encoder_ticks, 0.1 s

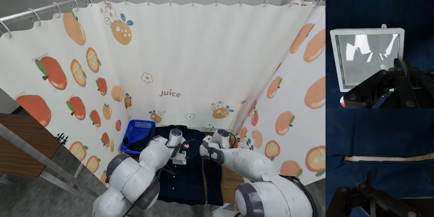R joints -20 -6 22 -150 7 143 -89, 429 -287 126, 0 3 -100, -99 11 0, 88. L joints -63 21 27 -125 -14 143 -24, 461 -19 85, 1 0 -100, 5 100 0, 7. Camera -50 42 1152, 70 3 -71, 4 -100 -1
1819,1977,2301,347,2131,3679,1037,88,1333,2283,2358,631,1888,3671,1776,7

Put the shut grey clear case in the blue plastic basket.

1819,1977,2301,347,2131,3679,1037,88,1337,2222,2423,640,1920,3597,1676,0
